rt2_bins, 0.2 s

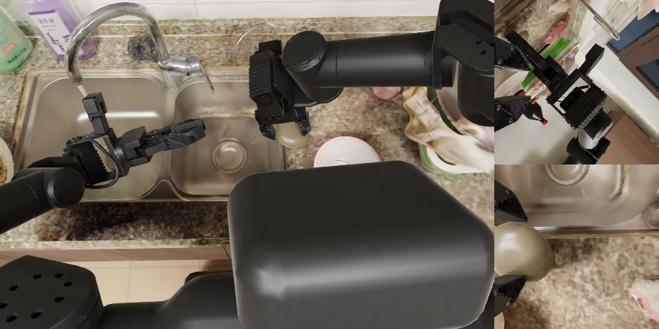R 412 -52 41, -1 -27 -96, -1 -96 27, 66. L 367 152 167, 23 -97 13, -72 -8 69, 33. Camera 57 59 828, 33 -1 -94, -2 -100 0

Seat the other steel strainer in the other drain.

0 126 135 143 163 130 123 196 128 128 128 128 128 128 175
